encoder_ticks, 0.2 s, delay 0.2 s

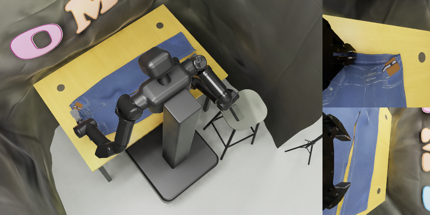R joints 61 -10 -2 -141 -5 26 4, 249 -219 183, 80 15 -59, 17 -99 -2, 107. L joints 23 35 11 -95 24 52 -14, 314 471 25, 42 -2 -91, -4 -100 0, 10. Camera -658 515 2400, 29 -22 -93, -60 -80 0
2744,1936,2029,439,1986,2341,2090,107,2310,2446,2178,967,2326,2641,1892,10

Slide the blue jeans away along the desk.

2744,1936,2029,439,1986,2341,2090,107,2312,2451,2182,971,2325,2638,1884,0
